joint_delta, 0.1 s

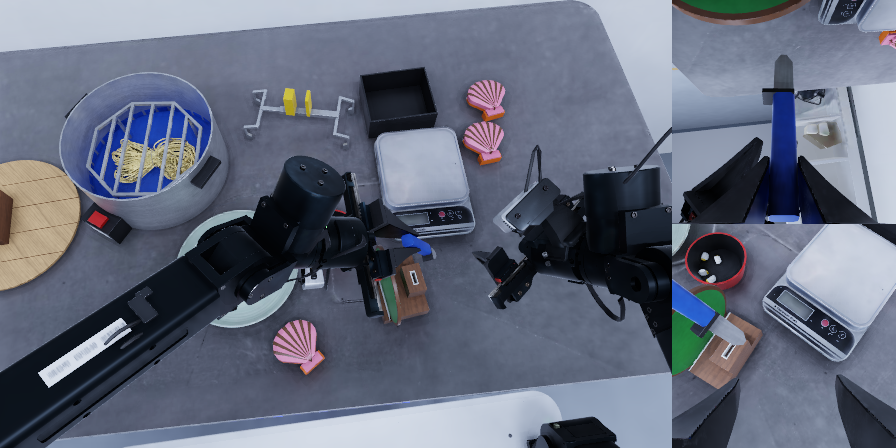R joints 1 63 61 -56 -21 -31, 265 -236 189, 47 37 -80, 62 -78 0, 56. L joints -51 99 83 -20 26 -152, 267 -124 210, 12 -83 -54, 99 7 12, 15. Camera 60 -22 763, 40 -2 -92, -10 -100 -2

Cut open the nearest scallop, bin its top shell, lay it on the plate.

R696390378590615695499 L559403438477539770485
